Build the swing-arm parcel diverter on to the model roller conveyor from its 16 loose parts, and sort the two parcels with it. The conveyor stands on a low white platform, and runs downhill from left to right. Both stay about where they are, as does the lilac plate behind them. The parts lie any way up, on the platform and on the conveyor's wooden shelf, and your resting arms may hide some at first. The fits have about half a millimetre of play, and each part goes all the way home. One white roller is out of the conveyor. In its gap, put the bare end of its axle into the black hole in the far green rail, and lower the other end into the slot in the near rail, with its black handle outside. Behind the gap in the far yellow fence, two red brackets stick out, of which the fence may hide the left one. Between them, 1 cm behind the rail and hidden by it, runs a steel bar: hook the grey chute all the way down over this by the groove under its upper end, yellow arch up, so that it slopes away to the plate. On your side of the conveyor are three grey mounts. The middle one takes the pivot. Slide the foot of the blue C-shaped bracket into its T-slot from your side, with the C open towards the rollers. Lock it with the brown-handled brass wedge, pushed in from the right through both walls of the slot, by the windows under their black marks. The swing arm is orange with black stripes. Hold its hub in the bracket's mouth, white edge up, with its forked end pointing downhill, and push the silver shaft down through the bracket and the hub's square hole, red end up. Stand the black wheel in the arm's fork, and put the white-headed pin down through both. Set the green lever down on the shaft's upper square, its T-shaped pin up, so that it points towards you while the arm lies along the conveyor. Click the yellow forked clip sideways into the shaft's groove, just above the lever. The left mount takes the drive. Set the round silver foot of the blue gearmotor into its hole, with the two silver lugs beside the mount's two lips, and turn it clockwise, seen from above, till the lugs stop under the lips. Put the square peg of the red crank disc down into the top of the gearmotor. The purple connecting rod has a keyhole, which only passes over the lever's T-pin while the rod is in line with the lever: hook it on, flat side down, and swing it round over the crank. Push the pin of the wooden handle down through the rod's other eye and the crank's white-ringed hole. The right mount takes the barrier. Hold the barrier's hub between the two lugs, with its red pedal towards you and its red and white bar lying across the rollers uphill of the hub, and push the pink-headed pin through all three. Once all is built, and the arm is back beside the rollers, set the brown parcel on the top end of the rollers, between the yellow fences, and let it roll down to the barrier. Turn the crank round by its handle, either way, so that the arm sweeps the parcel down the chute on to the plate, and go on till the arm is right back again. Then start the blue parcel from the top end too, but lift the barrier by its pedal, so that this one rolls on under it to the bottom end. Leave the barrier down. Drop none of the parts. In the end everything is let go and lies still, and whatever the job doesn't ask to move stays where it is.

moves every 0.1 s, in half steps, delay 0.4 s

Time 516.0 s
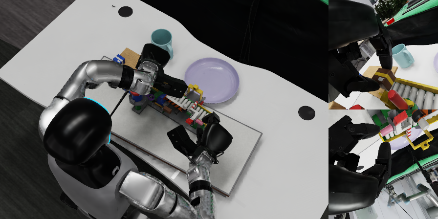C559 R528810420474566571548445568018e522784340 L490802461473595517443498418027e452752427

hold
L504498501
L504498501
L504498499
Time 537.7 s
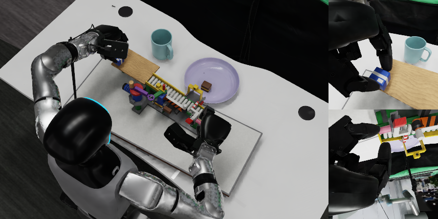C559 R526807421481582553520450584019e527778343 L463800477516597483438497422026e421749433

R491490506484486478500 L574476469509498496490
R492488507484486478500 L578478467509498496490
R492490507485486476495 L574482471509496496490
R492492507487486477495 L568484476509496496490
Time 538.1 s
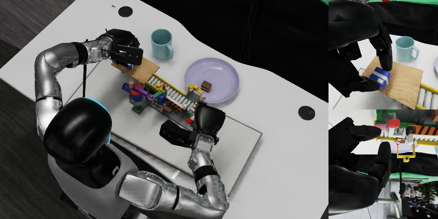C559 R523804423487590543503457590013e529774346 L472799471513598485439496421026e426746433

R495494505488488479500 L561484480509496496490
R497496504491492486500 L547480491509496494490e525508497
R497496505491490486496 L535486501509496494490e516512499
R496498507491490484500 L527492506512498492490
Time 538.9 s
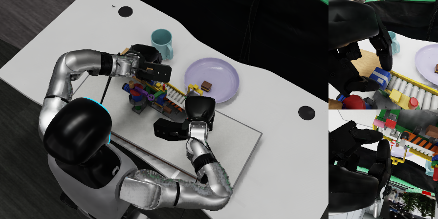C559 R520802424502596527480474594000e531769352 L489804459509599487442494419026e438749432

R503508507490490481500 L511488506505502495490
R505512505488488479500 L509486504505502495490
R505510505492490482500 L509486504505502495490
R505504503496496489500 L509484504505502497490
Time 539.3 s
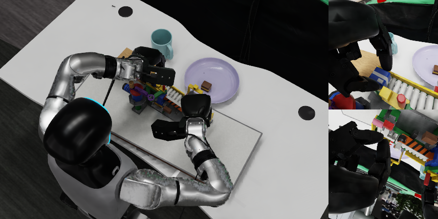C559 R519803425507597522473480594000e531768354 L491805460510599490443497418026e440751432

R505498505 L509484504
R507494506 L507484504
R507494506 L507486504
R507494506 L507488506
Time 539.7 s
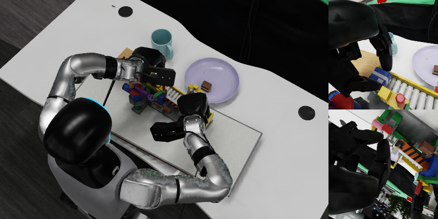C559 R518805425515597517466489593000e531767356 L491805460510599490443498418026e441751432

R505494505 L505492505
R504496503 L501494504
hold
hold
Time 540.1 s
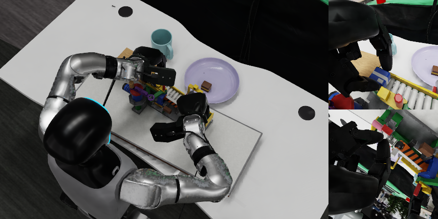C559 R519805425516597517466489593000e531767356 L492804460511599491442499419026e441751432

hold
hold
L502498498500498498490
L503496496501498496490
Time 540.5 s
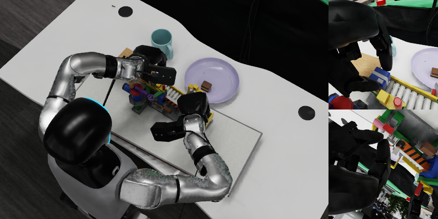C559 R519805425516597517466489593000e531767357 L492803460511599491442500419026e441750432

hold
L501502496
L498510498
L498516500
L498516500
L498518500
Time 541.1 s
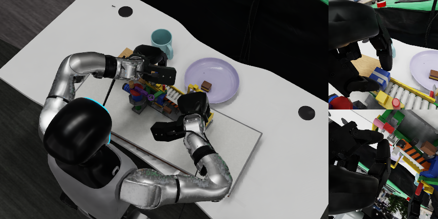C559 R519805425516597517466489593000e531767357 L493802460513599493442502418026e441750432

L496520499
L496518499
L496512501
L498508502
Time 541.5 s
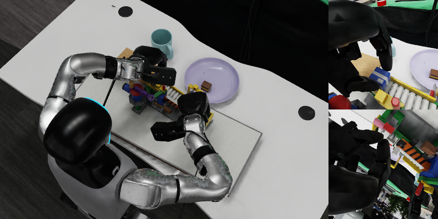C559 R519805425516597517466489593000e531767357 L493804460514599492443501418026e441751432

L498506500
L496506499
L496506497
L498506500
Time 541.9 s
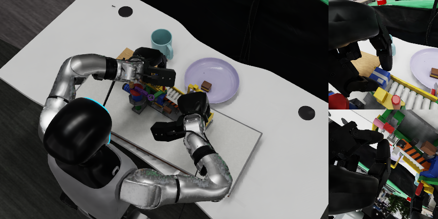C559 R519805425516597517466489593000e531767357 L493805460514599492443502418026e441752432

L498504500
hold
hold
hold
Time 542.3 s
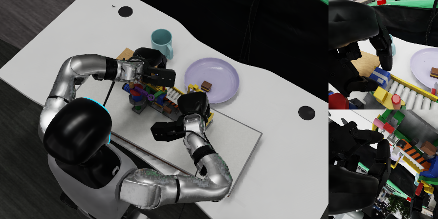C559 R519805425516597517466489593000e531767357 L493806460514599492443501418026e441752432

L500500500500500500520
L500500500500500500520
L500500500500500500516
L500500500500500500511
L500500500500500500508
L500500500500500500507
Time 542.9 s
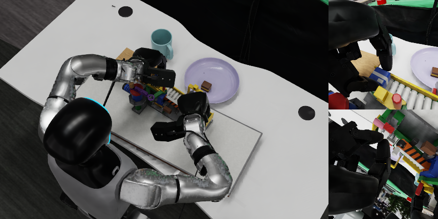C559 R519805425516597517466489593000e531767357 L493806460513599492443501418030e441753432

L500500500500500500506
L500500500500500500505
L500500500500500500505
L495494503500500500505
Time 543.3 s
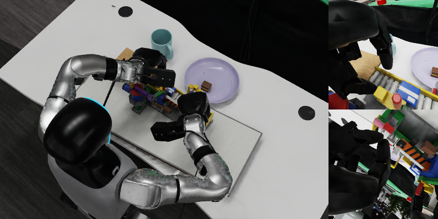C559 R519805425516597517466489593000e531767357 L493806460513599492443501418035e441753432

L491488506500500500505
L483474511500500500505
L479460514500500500505
L476454507500500500505
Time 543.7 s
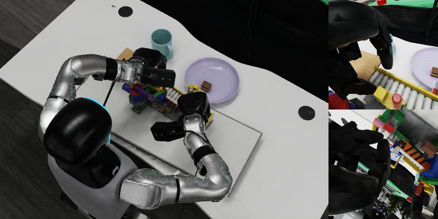C559 R519805425516597517466489593000e531767357 L492806460513599492443501418036e440752432

L476454497500502500505
L464458488498502500505
L452462484
L445470480
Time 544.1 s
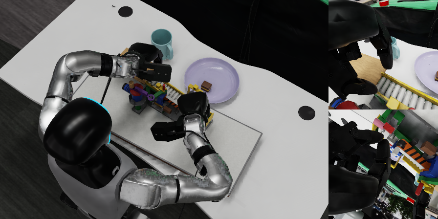C559 R519805425516597517466489593000e531767357 L488800463514599493444502417036e436748433

L450478477
L457484479
L467488483
L472490486
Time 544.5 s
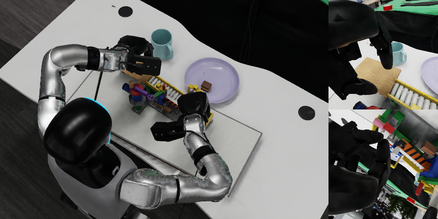C559 R519805425516597517466489593000e531767357 L479793462514599494444502417036e427743432

L478492489
L483492492
L487494493
L487494493
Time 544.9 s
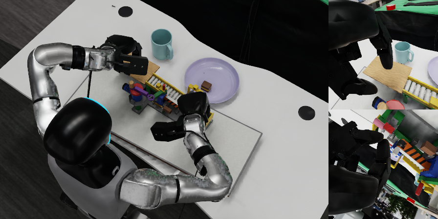C559 R519805425516597517466489593000e531767357 L472790460513599492444501417036e419740431

L489494494
L489492496
L491494496
L496496497
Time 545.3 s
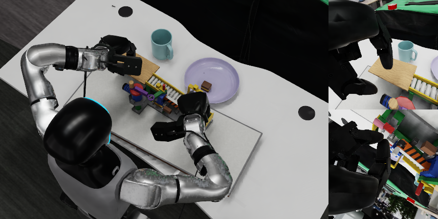C559 R519805425516597517466489593000e531767357 L468790459513599492444501417036e416739430

L501498496
L502496498
L502496498
hold
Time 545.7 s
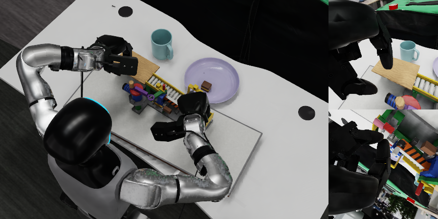C559 R519805425516597517466489593000e531767357 L466789458513599492443501418036e414738429

hold
hold
R505510507
R510520512
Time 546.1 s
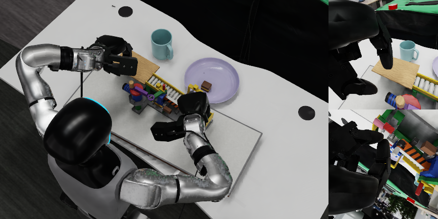C559 R519805425516597517466489593000e531767357 L466789458513599492443501418036e413738429

R502528500
R491530484
R489518483
R488516487
R490518490
R490522490
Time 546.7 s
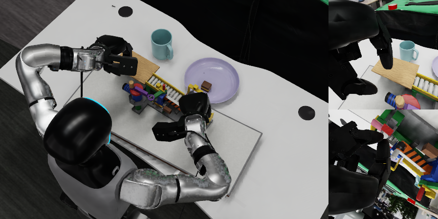C559 R520809425516597517467489594000e531768357 L466788458514599492443501418036e413738429

R491518496
R492518498
R495520497
R497516495
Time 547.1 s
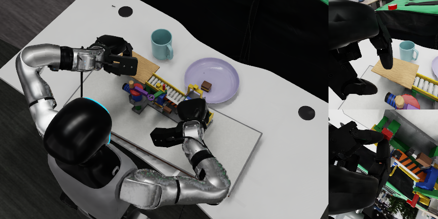C559 R519812423516597517467489594000e530770356 L466788458514599492443501418036e413738429

R496514497
R498514500
R498512500
R496508499
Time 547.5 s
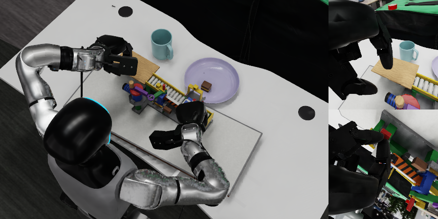C559 R518814423516597518466489594000e530771356 L466788458514599492443501418036e413738429

R496506499
R496506499
R496506499
R494504499
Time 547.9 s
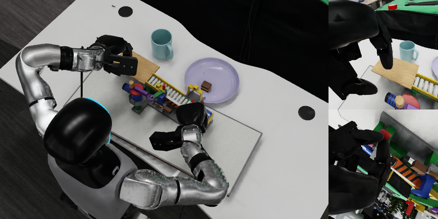C559 R518815423516597518467488594000e530772356 L466788458514599492443501418036e413738429

R496504497
hold
hold
hold
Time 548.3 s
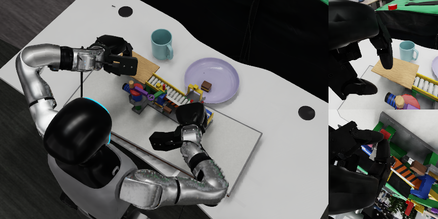C559 R518816423516597518467489594000e529772356 L466788458514599492443501418036e413738429

hold
R500490500
R500480500
R503470505
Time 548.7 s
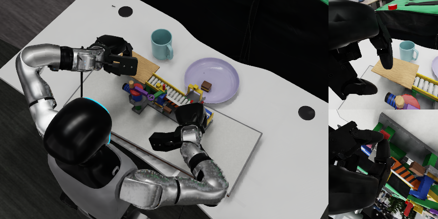C559 R518816423516597517466489593000e529772356 L466788458514599492443501418036e413738429

R506462511
R512460519
R517462524
R519458508500502502514
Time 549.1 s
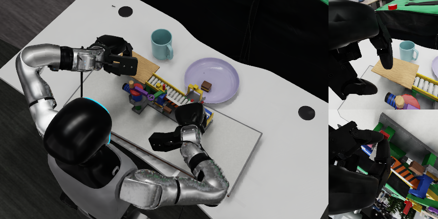C559 R518814422517597517466490593000e530771356 L466788458514599492443501418036e413738429

R519454490500502502509
R515452466500500502514
R513452456502500502512
R515458448502500502517
